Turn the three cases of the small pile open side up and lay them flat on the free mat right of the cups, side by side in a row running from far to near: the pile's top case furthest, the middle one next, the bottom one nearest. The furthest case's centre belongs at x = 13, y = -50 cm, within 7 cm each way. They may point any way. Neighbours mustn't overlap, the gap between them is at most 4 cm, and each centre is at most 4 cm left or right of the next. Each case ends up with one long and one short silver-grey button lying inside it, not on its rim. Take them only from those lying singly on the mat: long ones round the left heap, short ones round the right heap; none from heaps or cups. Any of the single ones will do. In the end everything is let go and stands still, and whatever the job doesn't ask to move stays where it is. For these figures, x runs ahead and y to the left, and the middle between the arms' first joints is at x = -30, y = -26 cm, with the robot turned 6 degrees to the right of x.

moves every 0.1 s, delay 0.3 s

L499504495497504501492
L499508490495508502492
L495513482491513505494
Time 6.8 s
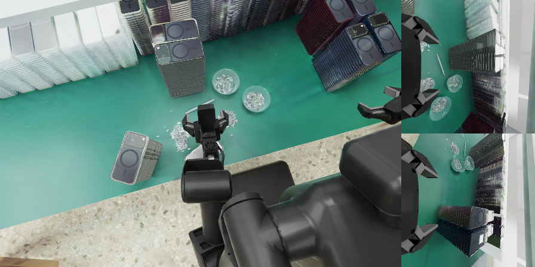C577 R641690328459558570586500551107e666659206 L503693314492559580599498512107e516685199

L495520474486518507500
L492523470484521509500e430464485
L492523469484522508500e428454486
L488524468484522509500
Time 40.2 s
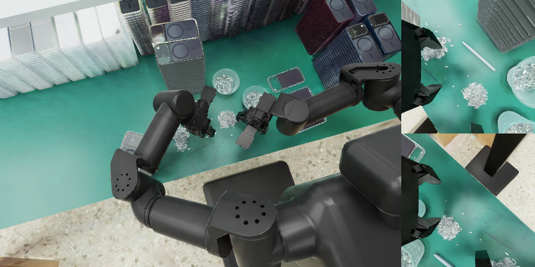C577 R549731309500600500414500550085e628658318 L498731305500600500593500463090e463653248

hold
R500506500500500500460 L500506500500500500460
R500512500500500500460 L500512500500500500460
R501516498499500500460 L502516499499500500460
R501517498499500500460 L501516499499499500460e499495505
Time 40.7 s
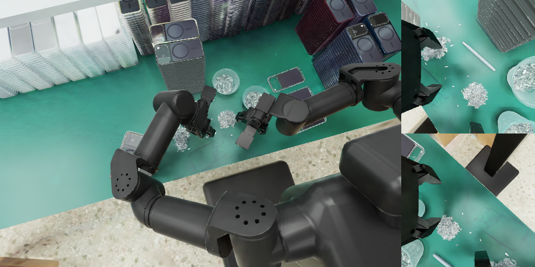C577 R549731309500600500414500550080e628658318 L498732305500600501593500463085e464653249

R501515499500500500470 L502514499499500500467e496491505
R501512499500500499484 L497511499500501501480
R501508499500500499495 L499507500500500500493
R500505499 L500505499
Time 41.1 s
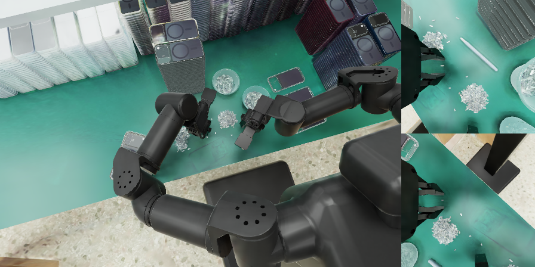C577 R548737309499600500414499551025e628660316 L498738305500600500593500464029e464653249

R500504499 L500505499
R500504499 L501505498e497492504
R501503500 L501503498e497492504
R501502499 L501503498
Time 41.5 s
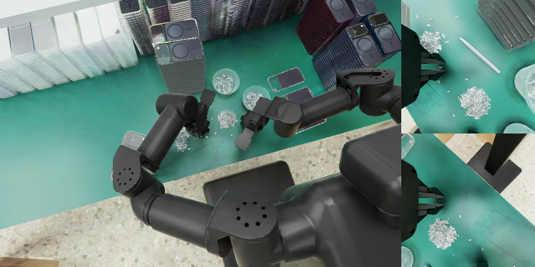C577 R549740309500600500414500551015e627661315 L497740306500600500593500464016e464652250

R501502499 L501503498
R501502499 L501503498
R501502499 L501503498
R501502499 L501503498
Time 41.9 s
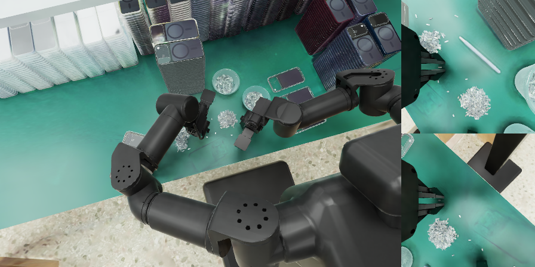C577 R548740309500600500414500551014e627662315 L498740306500600501593500464016e463650251

R501502499 L501503498
R501502499 L501503498
R501502499500500500486 L501503498500500500485
R501502499500500500486 L501503498500500500485
R502503499499500500493 L502503497499500500493
R502502499 L503503496
R502502499 L503503496
R502502499 L503503496
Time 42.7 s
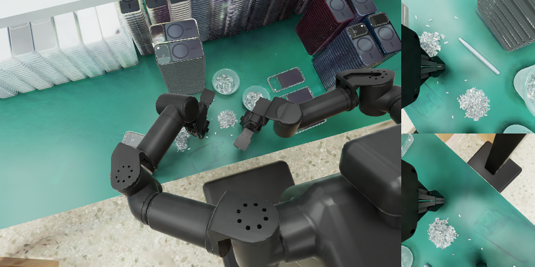C577 R548740309499600501414499550002e627662315 L497740306499600502593501464002e463650251

R502502499 L503503496
R502502499 L503503496
R502502499 L503503496
R502502499 L503503496
R502502499 L503503496
R502502499 L503503496
R502502499 L503503496
R502502499 L503503496
R503494500 L505493497
R505486501 L507484499
R510468507 L521475514504503497499
R515455513501502501498 L536472526507505495499
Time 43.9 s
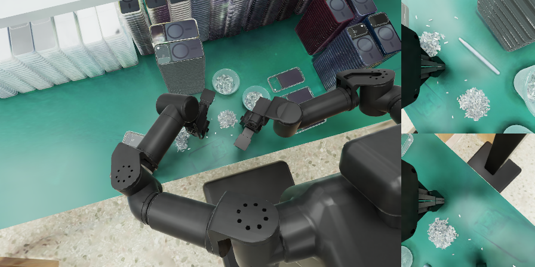C577 R549740308500600499414500550002e629661316 L498740305499600500593500464002e463650252

R525456522502504501498 L548475531509506494499e508497522
R534462526501506501498 L551478534510507494499e511498524
R543474531501507501498 L552480532509508494499
R546483532501507501498 L554480532509508494499
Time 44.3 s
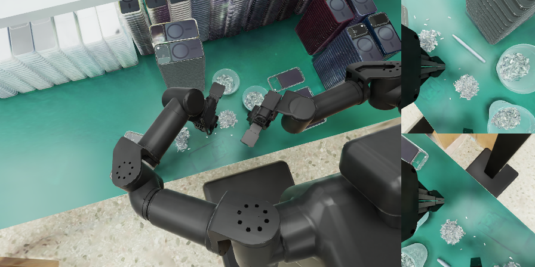C577 R555728311501600499414501552002e635656319 L508731312504600506592498460002e464649255

R549493532501508501498 L554480533510507493499
R548499532501508501498 L554479534510507493499
R550505530501507500498 L553482533510507493499
R549508530501507500498 L554485534510507493499
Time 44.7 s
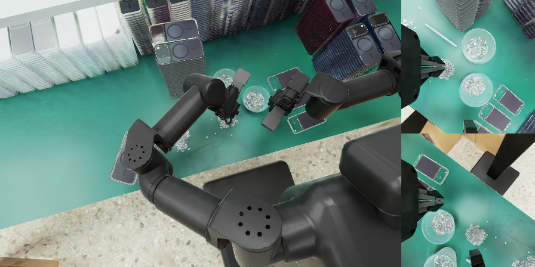C577 R573720322500600499420501560002e653649320 L530723325514597519587497450002e470650265

R548511529500507500498 L554492533509507493499
R547512529500507500498e531494481 L556496532509508493499
R536519522501506500498e519502484 L554505531509508494499
R524527515501504500498 L554510531509507494499
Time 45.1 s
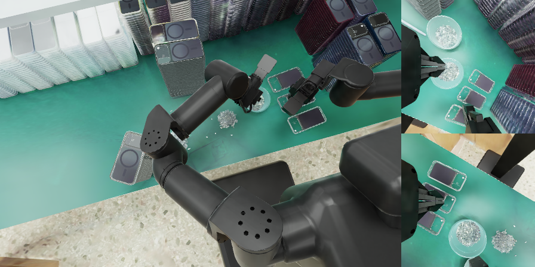C577 R593723334500600499426500567002e671645315 L552716339527591531580496441002e480652274

R512528507 L552516529508506494499e537513513
R506526504 L551519528508507494499e540513511
R501519500 L541528519505505496499
R500512500 L529535513504503498499
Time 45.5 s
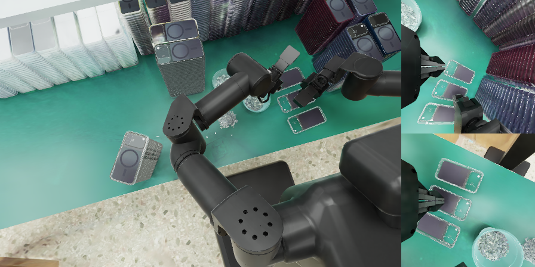C577 R606732342500600500430500572002e678645310 L575718354539583540573498432002e493655282

R499505501 L515536506
L506535500499501499499
L501526499
R499499502 L500518498
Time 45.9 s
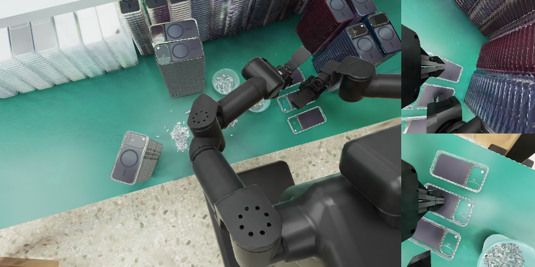C577 R607739342500600500431500572002e677647309 L590728363547576545568501427002e506659285

R499499502 L501509499
L502503499
L501501499
hold
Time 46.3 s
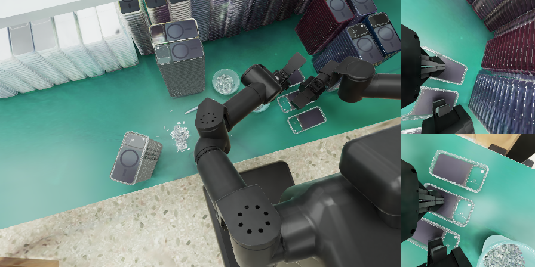C577 R607739342500600500431500572002e676647309 L591737363548576544568500426002e510662284

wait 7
R500500500500501500517 L500500500500500500519
R500500500500501500517 L500500500500500500519
R500500499500500500512 L500500500500500500514
hold
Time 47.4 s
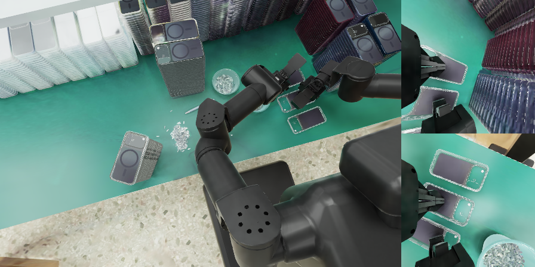C577 R607739343500600500431500572005e676647309 L591738363548576543568500426006e511662284

hold
hold
hold
L498489499
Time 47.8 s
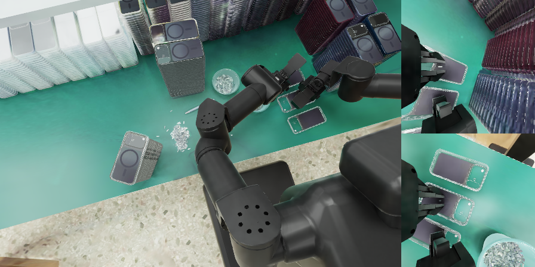C577 R607739343500600500431500572017e676647309 L591738363548576543568500426020e509661284

L496478498
L481461496500500502500
L468452490498500504500
R499490499 L453457486496499506500
R496479498 L444468482494499507500
R482463493500497500500 L438479479493500508500
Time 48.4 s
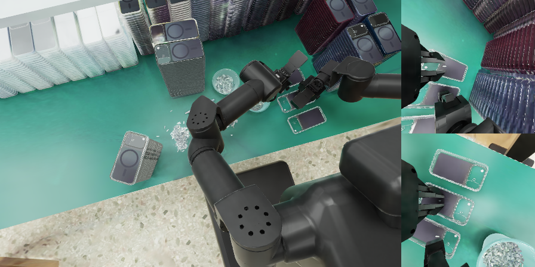C577 R607739342500600500431500572017e676647309 L584725358545580541568499427020e501658283

R469454487501493501500 L438483479494500509500e466488485
R451463480501488502500 L437491478493499509500e469490483
R442475473501485501500 L439498476493499508500
R438484468500483501500 L437506476493499508500
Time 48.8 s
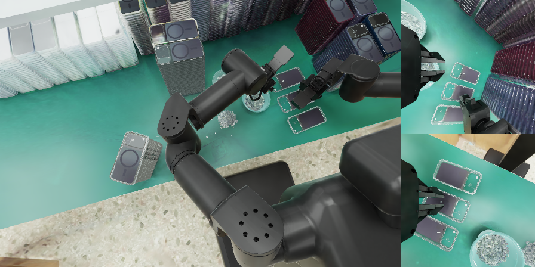C577 R601727338501600499428501569017e674646312 L559716349534589531568500427020e485650280

R439488468500483501500e453517514 L437511476493499508500
R440495469500483500500e448518511 L436515475492499509500
R440503467499483500500 L437515475492500509500
R442510469500484500500 L437515475493500509500
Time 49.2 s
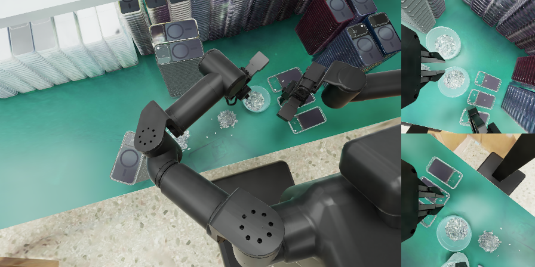C577 R580719328500600500416500554017e662648317 L537718339525594523569499428020e475646273

R442515471501485500500 L437516474493499509500
R447518472500486500500 L442515475493499508500
R452519474500487500500 L445513477493499508500
R462518480500490499500 L455511482494500506500
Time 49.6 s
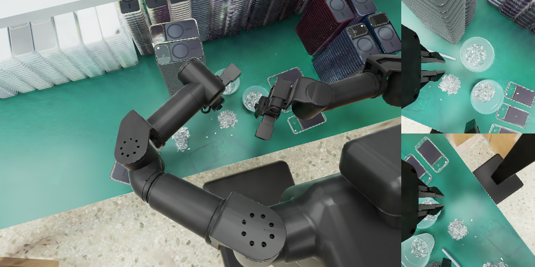C577 R555721314500600500405500532017e640654320 L511725329513599512570500428020e465640265

R469515482500492499500 L464509486496500505500
R479510489500494500500 L475506490497499504500
R486506492500496500500 L482504493498499502500
R494503497 L491501497
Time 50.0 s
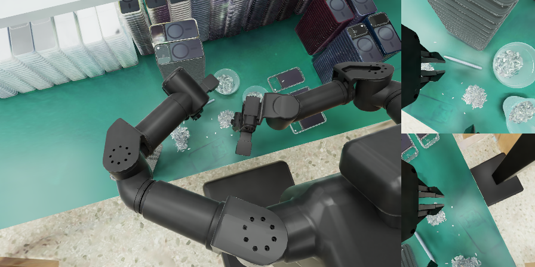C577 R535729304500600500401500514017e620658317 L489730319502600502570500428020e460635259

R498501498 L496500499
hold
hold
hold
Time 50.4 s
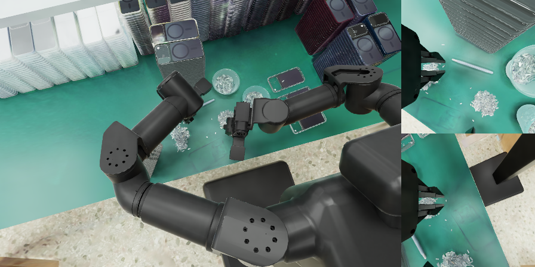C577 R532731302500600500401500511017e615658315 L485732318500600500571500429020e459635258

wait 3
R500507500 L499506500
R500514500 L499513500
R501518499 L500518498
R500518499 L501520498
R500514499 L500516498
R500510500 L500512498
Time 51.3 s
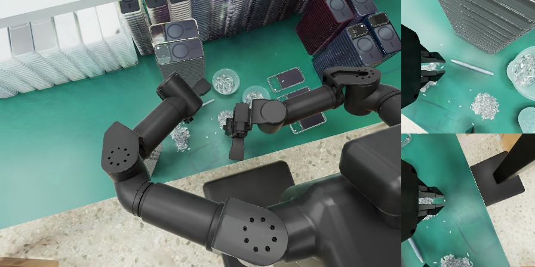C577 R532734302500600500401500511017e615659314 L484734318500600501571500429020e460636258

R500507500e501508494 L500508499
R500505500e502508494 L501506499
R500503499 L501504499
L501502499
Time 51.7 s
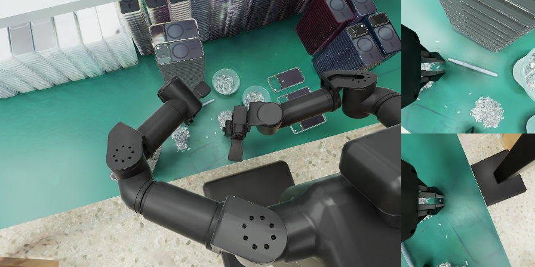C577 R532740302500600501401500511017e614661313 L484740318500600500571500429020e461638259

L501502499
L501502499
L501502499
L501502499
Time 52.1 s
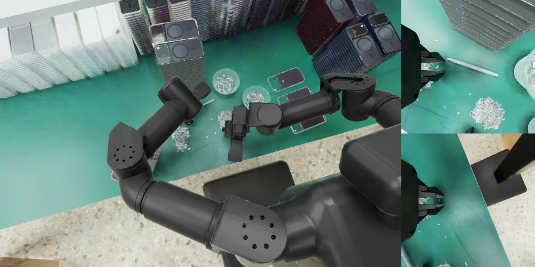C577 R532740302500600500401500511017e614663311 L484740318500600500571500429020e461638259

L501502499
L501502499
R501501500500500500483 L501502499500500500480
R501501500500500500483 L501502499500500500480
R502501500500500499491 L502502498499500500490
R502500501500501499495 L502502498
R501500501500500500495 L502502498
R501500501500500500495 L502502498
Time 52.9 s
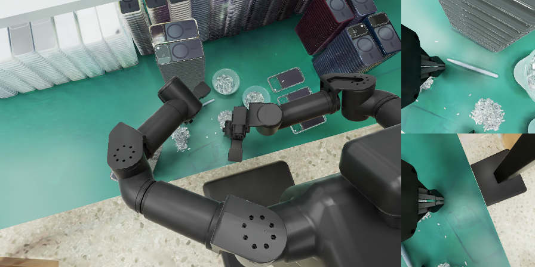C577 R532740301500600500401500510005e614663311 L484740318500600501571501429002e461639259

L502502498
L502502498
L502502498
L502502498
L502502498
L502502498
L502502498
L502502498
R502491501 L505491498
R504482501 L508481499
R519474505500505501495 L527472509504501497499
R536472508500509501495 L546471514506502495499
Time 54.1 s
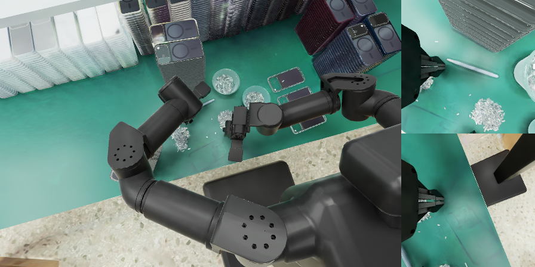C577 R533740302501600500401501511005e617662312 L485740317500600499571499429002e461638260

R549477511500511501495 L560475515507503493499
R552480511500513501495 L565479515507503492499
R556487511500514501495 L566480513507502492499
R556491510500513501495 L566480514507502492499
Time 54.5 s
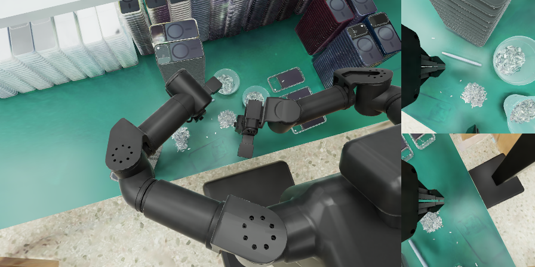C577 R544731304501600500402501520005e627661315 L498730320505600504570500428002e462638261

R558497510500513501495 L566480514507503491499
R558499510500514501495 L565480514507503492499
R559503510499514500495 L565483513506502492499
R557505511500513501495 L566485513506502492499e525508522
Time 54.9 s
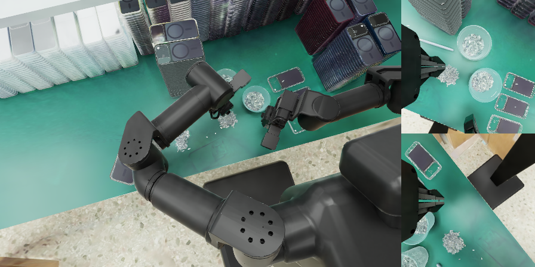C577 R568726310501600500408500540005e650658315 L525722326516598514567500426002e469644267

R558506511500514500495 L566491513507502492499e526507521
R558506510499514500495 L565496514507502493499
R551508510500512500495 L566505512506502492499
R546509509500510500495 L566510511506503492499
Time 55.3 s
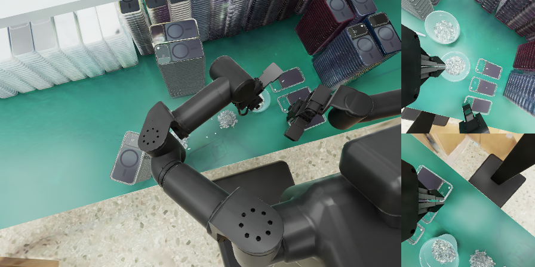C577 R593728315500600500418500558005e673652308 L553716331528593523565499424002e479650275

R529516504500506500495 L564516509505503493499
R515523503501504500495 L564518509505502493499
R504521499e499510494 L552526507504501494499
R500516497 L542532505503502496499
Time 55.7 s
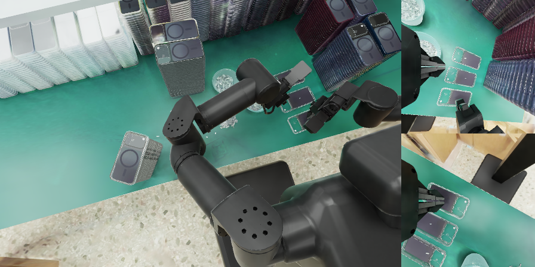C577 R613732319500600500429500571005e688645299 L580717338539587531563500422002e493656281

R497508499 L523535502
R497502500 L510534499500500499499e514515492
R497500500 L501527499e507512491
R497500500 L501519497
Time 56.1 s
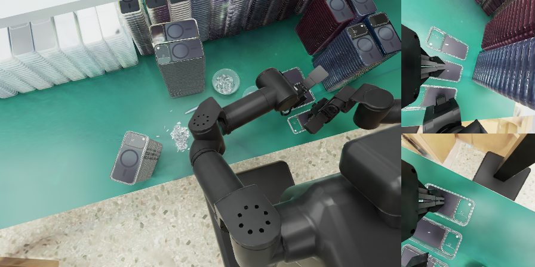C577 R617739320501600500431500573005e688646297 L601728342546581536561500420002e507662283

R497500500 L501508500
R497500500 L499503500
R497500500
hold
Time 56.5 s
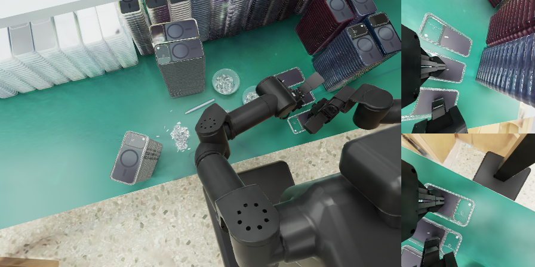C577 R617739320500600500431500573005e688646297 L602737341547581536561500421002e510666281

hold
hold
hold
R500500500500500500515 L500500499500500500514
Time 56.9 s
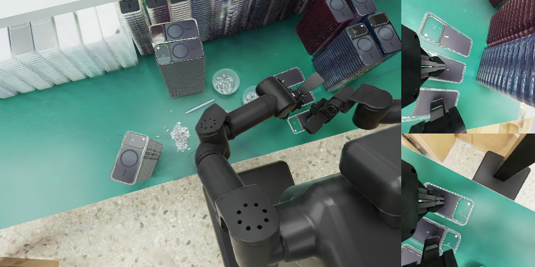C577 R616739320500600500431500572005e688647297 L602737341547581536561500421002e510666281

R500500500500500500515 L500500499500500500511
R500500500500500500512 L500501500500500500508
hold
hold
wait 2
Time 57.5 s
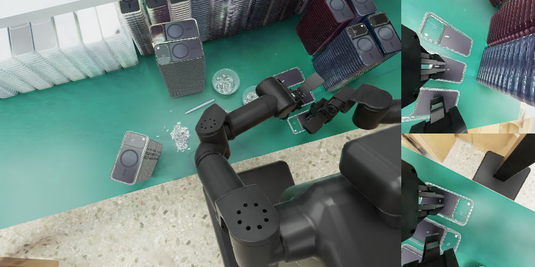C577 R616739320500600500431500572019e688647297 L602738341547581536561500421012e510666281

L498488499
L496477499
L480462500500499501500
L467453497499498503500
R500497500 L451460495497497504500
R500494500 L442471492496497505500
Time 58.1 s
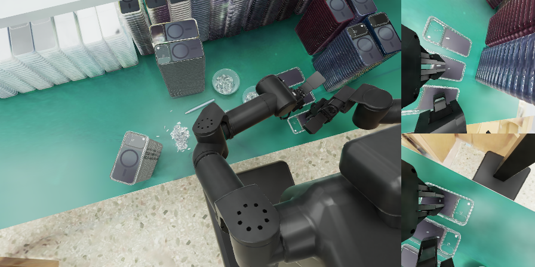C577 R616739320500600500431500572019e688647297 L599730339546582534561499421012e505664280

R501488500 L434481491496496506500
R502484502 L435482491495496505500
R506479501499501501500 L433488490495496506500
R509476500499502502500 L433492491496496507500
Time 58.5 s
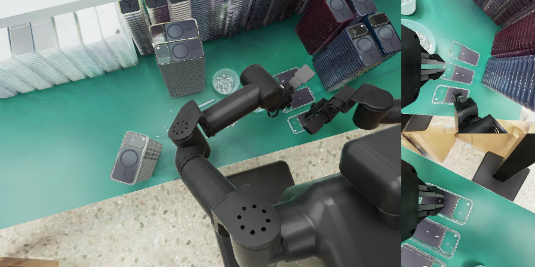C577 R616737319500600500431500572019e689645297 L576718334538587530564498423012e491658277

R517477500498503503500 L434500488495496506500
R522479498497504504500 L434504488495496506500
R528482499497505504500 L432508488495496507500
R528485496497505505500 L434510487494497507500
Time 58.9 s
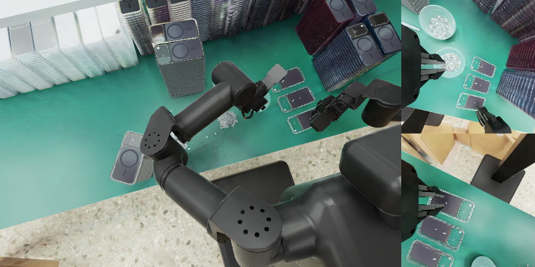C577 R619728318496600497433500574019e694638294 L548716329529593524568497427012e476651270

R529487497497506504500 L434512486494496506500
R527488497497505503500 L434512487495496506500
R524489498497505503500 L433512486494496507500
R524490499497505503500 L434511485494496507500
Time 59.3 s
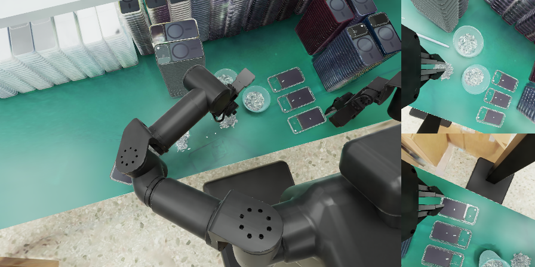C577 R628723317489599493438499578019e701626288 L524719324521596518572497430012e465645261

R521491500498504503500 L434512486495496506500
R519491500498504502500 L434512486494496506500
R516493499498503502500 L438512486494496506500
R515494500499502502500 L442510488495497506500
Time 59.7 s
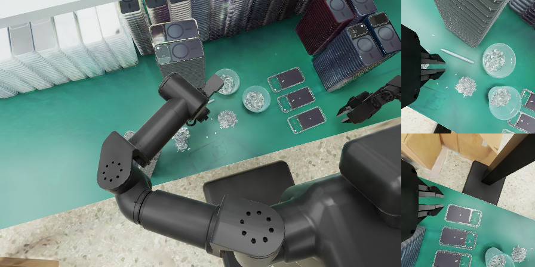C577 R638718315482598489443499582019e705614281 L494725318511599510576498435012e458637252

R512495499499502501500 L454508489496497505500
R510496500499502500500 L464506492497497504500
R507497500499502501500 L474505495498498502500
R506498500 L479503496498499502500
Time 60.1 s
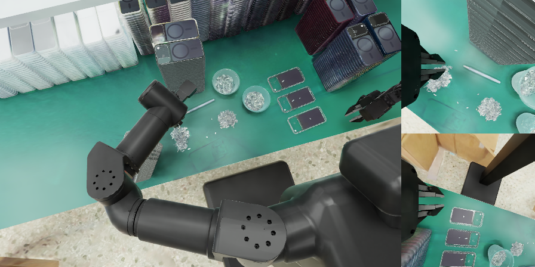C577 R644715315479597487446500584019e706609277 L471730312502600503579500438012e455633247

R504499499 L489501498
R502499499 L496500500
hold
hold
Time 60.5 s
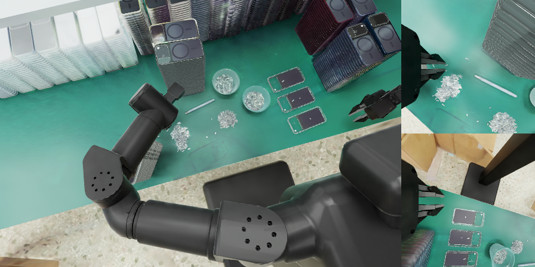C577 R645715315478597486447500585019e706607276 L463731311500600500579500439012e454633246

hold
L499506501
L499512501
L500518499
L500520499
L500516498
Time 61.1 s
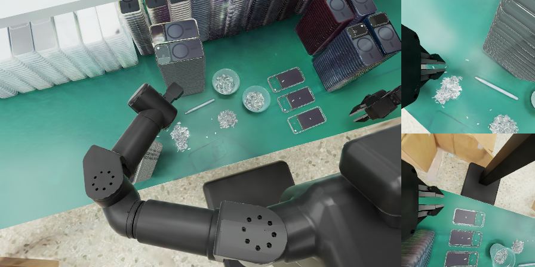C577 R646715315478597486447500585019e706607276 L462733311500600500579500439012e455633246

L500511498
L500508499
L501506500
L500504499
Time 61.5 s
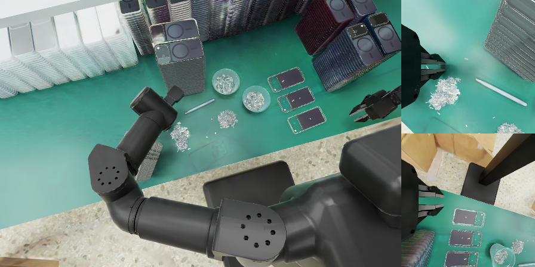C577 R646714315478597486447500585019e706607275 L462739311500600500580500439012e456636248

L500502500
hold
hold
hold
